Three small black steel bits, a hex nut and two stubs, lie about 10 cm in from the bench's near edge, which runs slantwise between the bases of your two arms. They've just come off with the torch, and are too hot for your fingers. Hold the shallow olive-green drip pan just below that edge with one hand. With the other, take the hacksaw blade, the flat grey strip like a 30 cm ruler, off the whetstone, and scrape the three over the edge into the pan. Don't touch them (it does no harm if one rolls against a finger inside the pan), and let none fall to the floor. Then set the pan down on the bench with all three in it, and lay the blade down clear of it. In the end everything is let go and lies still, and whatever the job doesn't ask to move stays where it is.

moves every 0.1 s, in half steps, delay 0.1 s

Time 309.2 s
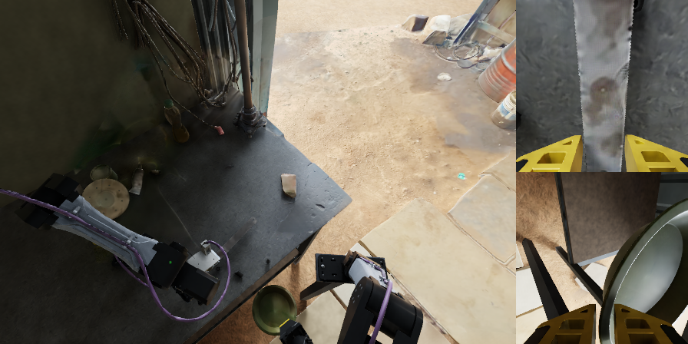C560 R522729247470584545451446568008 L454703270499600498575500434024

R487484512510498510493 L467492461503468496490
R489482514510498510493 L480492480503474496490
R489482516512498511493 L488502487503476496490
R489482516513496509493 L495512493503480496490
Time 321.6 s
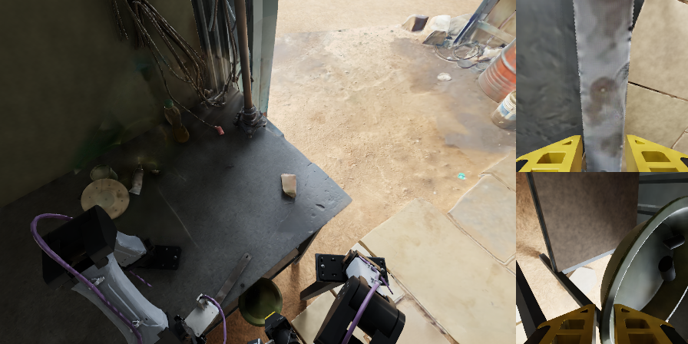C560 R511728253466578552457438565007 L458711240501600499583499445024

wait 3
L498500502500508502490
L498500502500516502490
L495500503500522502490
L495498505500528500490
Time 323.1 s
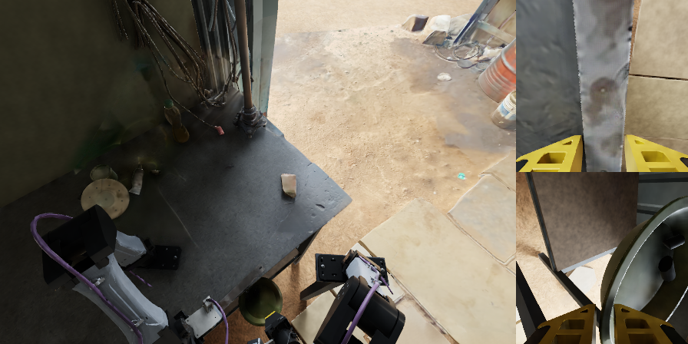C560 R511728253466578553457438565007 L457713242499600501566501425024

L500492498496512499490
L500490498496510499490
L500490498496508499490
L500490498496506499490
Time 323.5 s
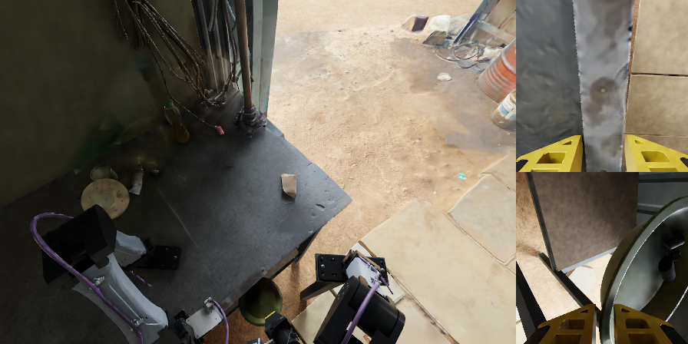C560 R511728253466578553457438565007 L457713242499600501564501423024

L500492498496504499490
L500492498
L502496500
hold
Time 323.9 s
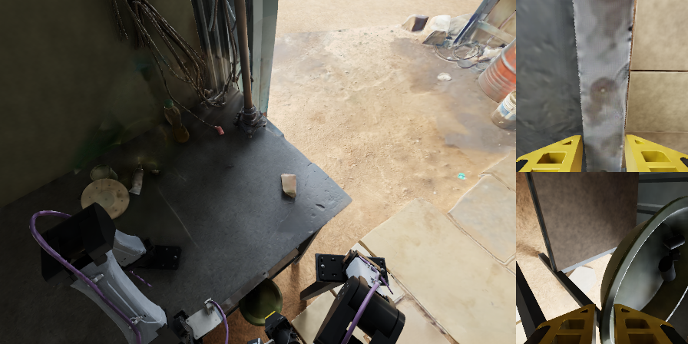C560 R511728253466578553457438565007 L457712241499600499562500421024

hold
hold
R514502480 L491484513502498498490
R530502461 L483470523503496496490
R540494451 L472472539502486498490
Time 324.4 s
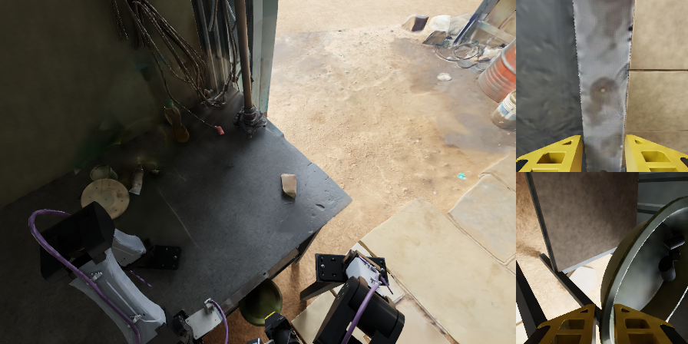C560 R511728251466578553459437566007 L456710242501600497562498421024

R547484450 L461482551506478501490
R538462475501504494494 L456498558509472504490
R529446498504508493493 L458502555509468504490
R524428511504508491494 L463504550507468504490
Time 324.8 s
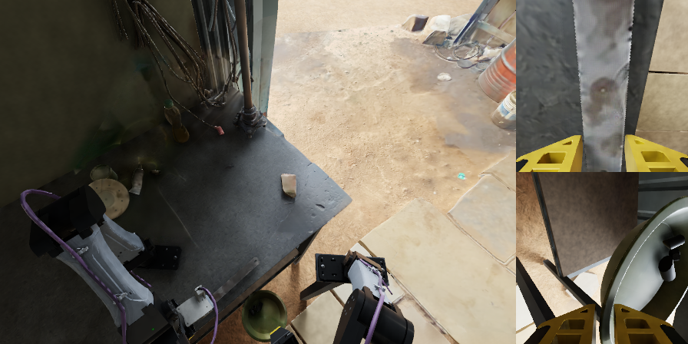C560 R514725244463577552459436565007 L451707249501600497569497427024

R521410508502508492494 L469502545506468501490
R516392503497508493494 L472510539505474503490
R514386501497508495494 L477516534505476503490
R517412507498506491494 L485516524505482503490
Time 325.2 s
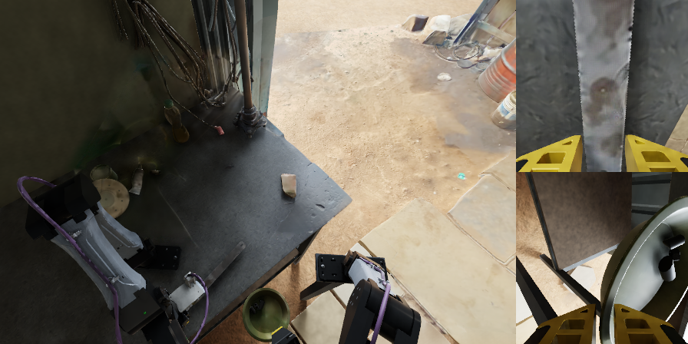C560 R514713243464576553462436566007 L446708255501600497576498435024

R521428539500514490494 L493516513504486503490
R521438566500520490493 L500516502502490500490
R521446568500522490494 L502516498500492500490
R523458580500524492494 L502514498500494500490
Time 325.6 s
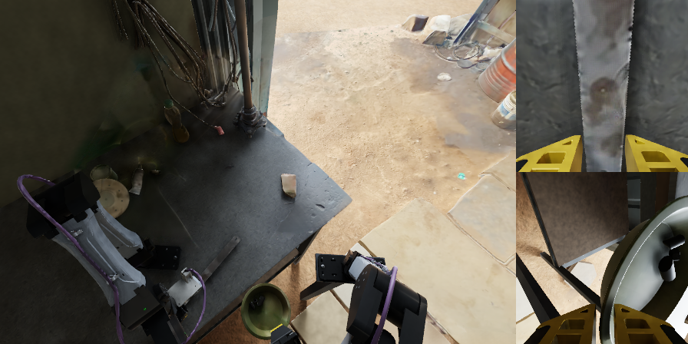C560 R513704248468577556467436570007 L445710257500600499578500438024

R529476589500526490494 L505510497500494500490
R530488586500524490494 L503508496
R527490589500526490494 L503508496
R523492586497526493494 L502508498
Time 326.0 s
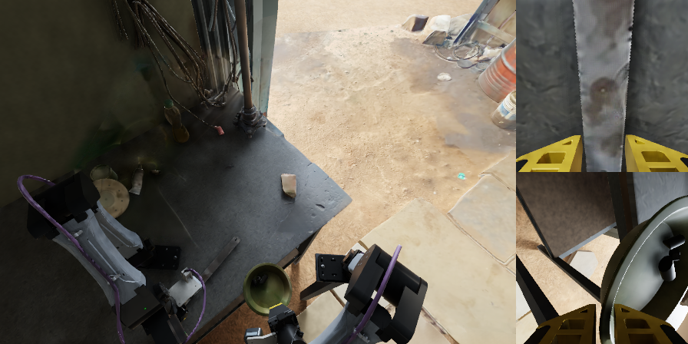C560 R514702260477576561476435572007 L445710256500600498578499438024

R524492572495522493494 L500508500
R520494573495522495494 L500506500
R516496573493520496493
R516498562493516496494
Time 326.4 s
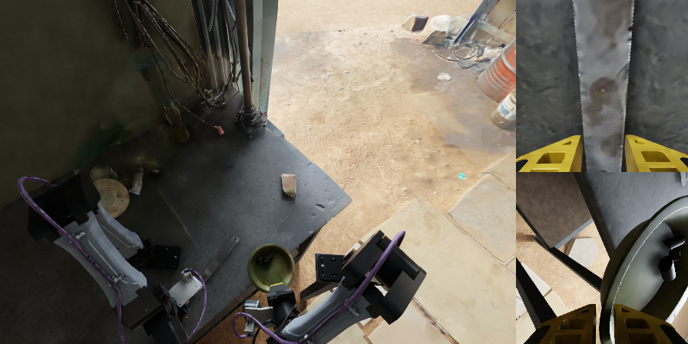C560 R515702272486576564485435574007 L445711256500600499580499439024

R511500566492518498494
R507500567494516499494
R504502552494512501494
R504500560494514501494
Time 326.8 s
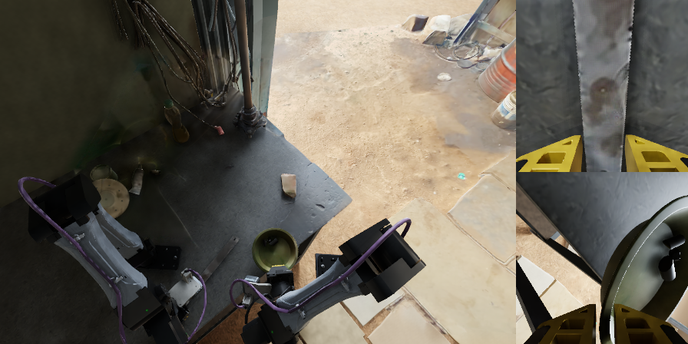C560 R516702285498577564496436576007 L445711256500600499580500440024

R501500566495514503494
R500498551495508503494
R499500555497510504494
R498500551497508504494
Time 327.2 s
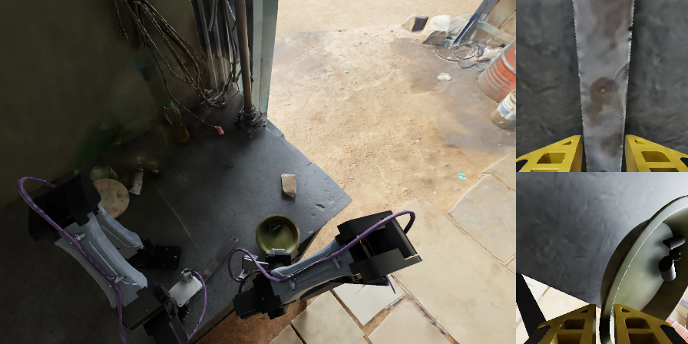C560 R517702295506577564503436577007 L445711256500600499580500440024

R496502548497508505493
R498508542497506505494
R498514530499502506494
R496518522499500506494
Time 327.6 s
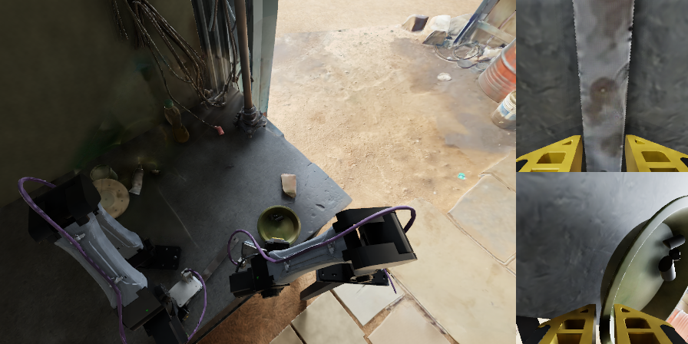C560 R517704302511577562509437577007 L445711256500600499580500440024

R494518517499498506494
R495516513
R496518507
R497522504
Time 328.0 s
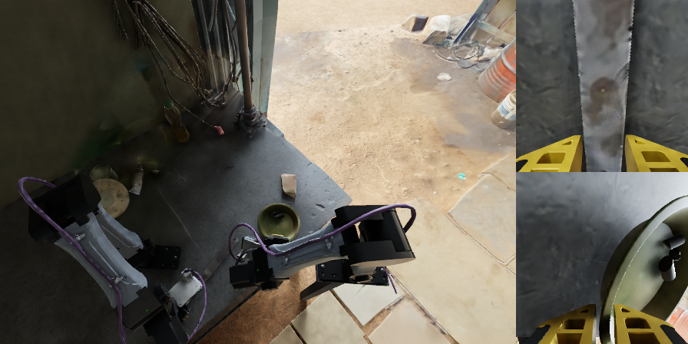C560 R517705304510578562511437577007 L445711256500600499580500440024

R498524502
R500526502
R500520502
R500514502
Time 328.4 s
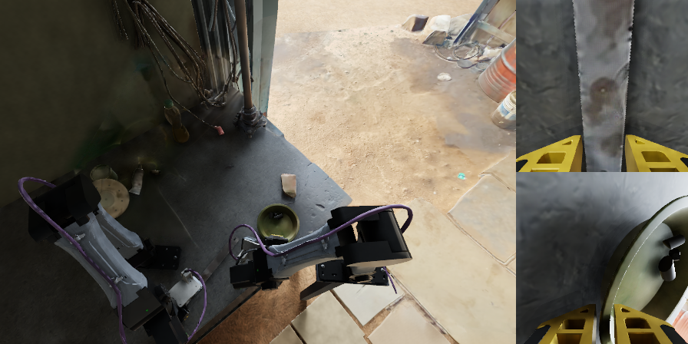C560 R516708304510578562511437577007 L445711256500600499580500440024

R500510502
R502510502
R502510502
R502508500
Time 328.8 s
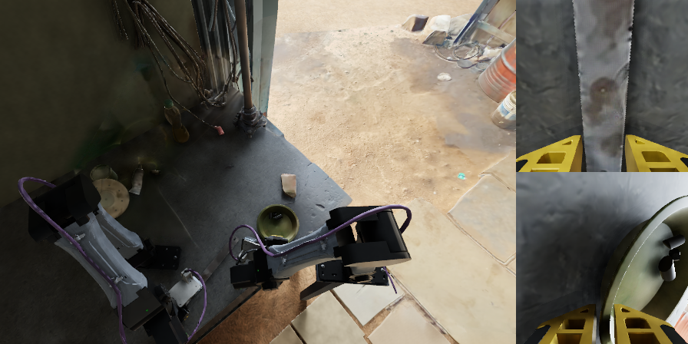C560 R517709304510578562511437577007 L445711256500600499580500440024

hold
hold
hold
hold
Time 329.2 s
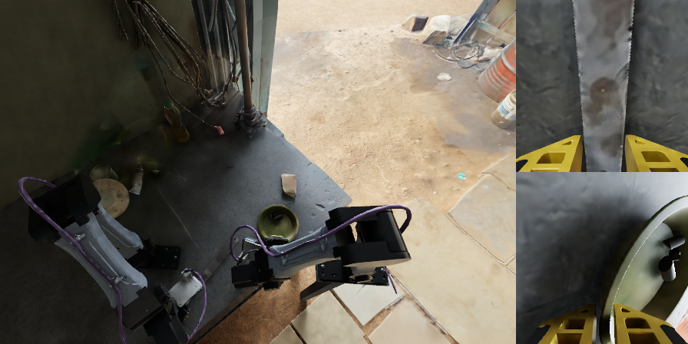C560 R516709305509578562510438577007 L445711256500600499580500440024

hold
R500498500500502500514 L500498500500500500524
R500498500500502500514 L500498500500500500524
R500498500500502500511 L500498500500500500520
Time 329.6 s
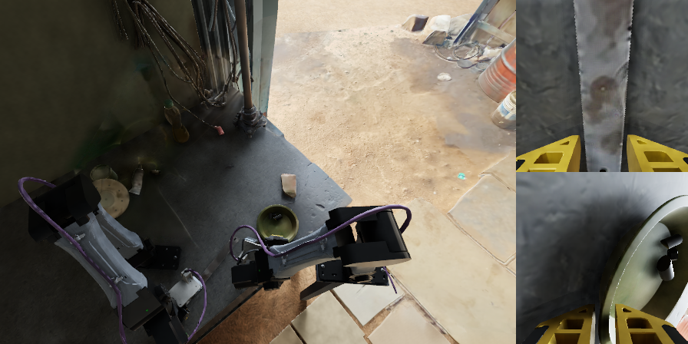C560 R516709305508576564510435576020 L445711256500600499580500440046

R502504492494502499500
R502506490492502498500
R502506490492502498500
R501486476492502498500 L500478500
R498468461492502498500 L500456500
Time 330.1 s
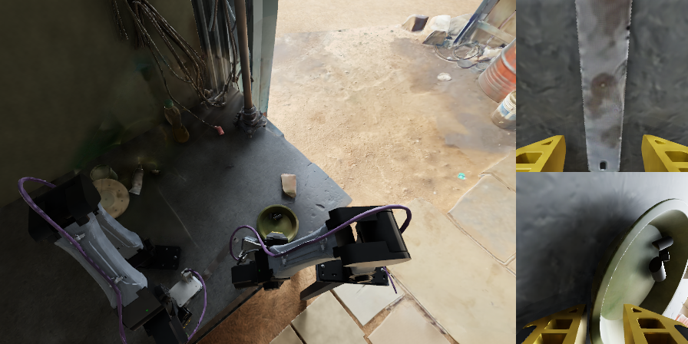C560 R516708306508576564510435576020 L445711256499600499580500440046

R497436456494504501500 L500428498
R497414454496502501500 L502408498
R506410471496504501500 L497412504
R514414482496504499500 L491424513
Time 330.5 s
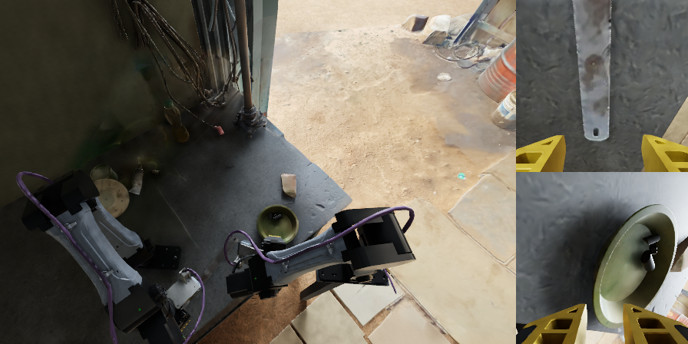C560 R513698300507577564510436576020 L447700254501600497580497440046

R518444491496504497500 L487454516505500503500
R518468491495504495500 L489474514
R514484491495502497500 L492486511
R508488491 L499488506
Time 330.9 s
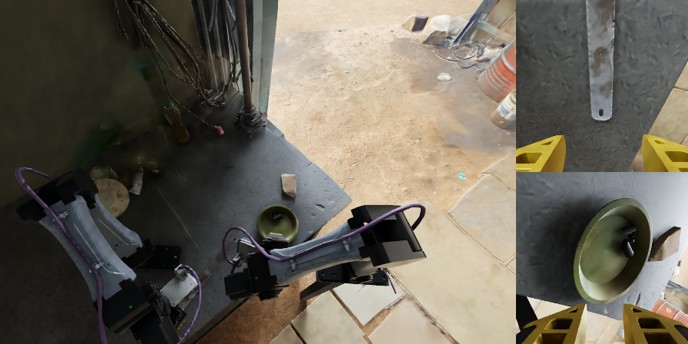C560 R515693300510576564510435576020 L445695256499600500580501440046

R502490490495502503500 L502488500
R500490490495502503500 L502488498
R500490492 L502490498
R499492494 L502494498
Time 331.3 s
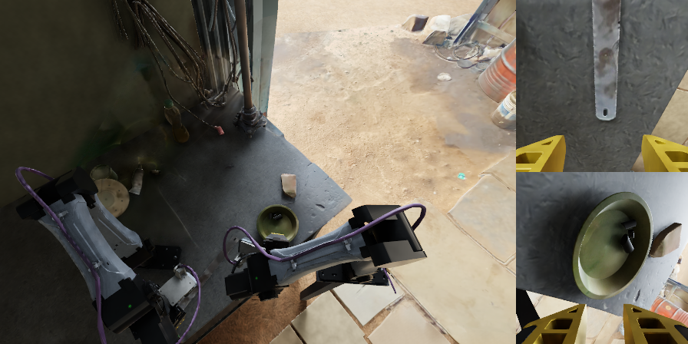C560 R515692299510577563510436576020 L445694256499600500580500440046

R501496496
hold
hold
hold
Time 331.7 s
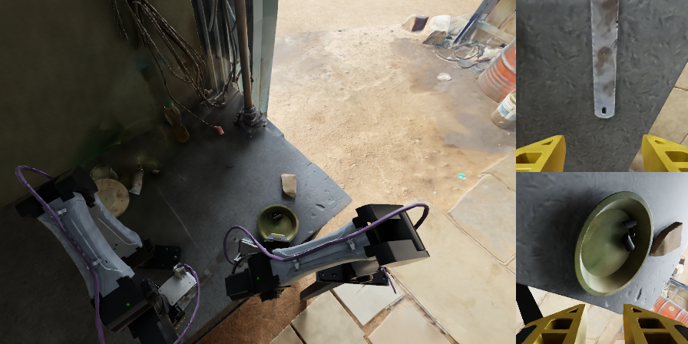C560 R515691299510578562511437577020 L445694256499600499580500440046

hold
hold
hold
hold
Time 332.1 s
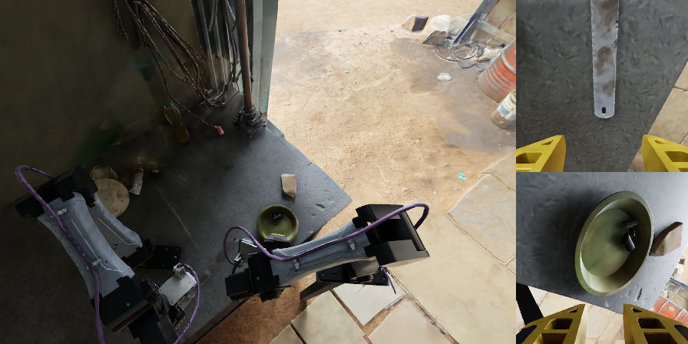C560 R515691299510578562511437577020 L445694256499600499580500440046

hold
hold
hold
hold
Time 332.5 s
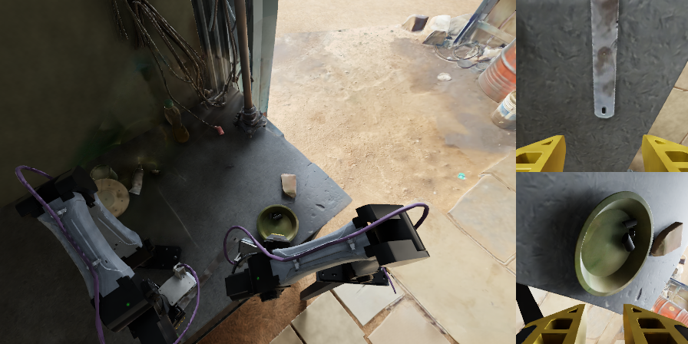C560 R515691299510578562511437577020 L445694256499600499580500440046

hold
hold
hold
hold
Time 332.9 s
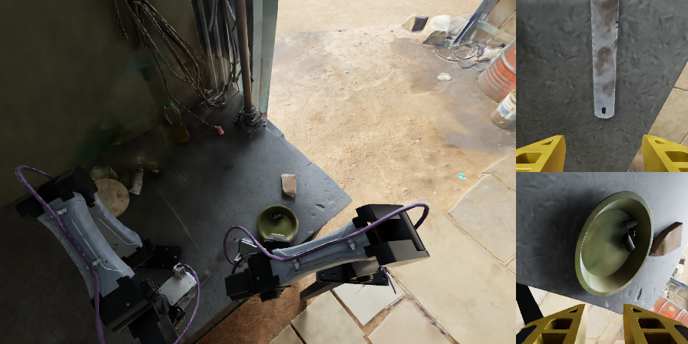C560 R515691299510578562511437577020 L445694256499600499580500440046

done
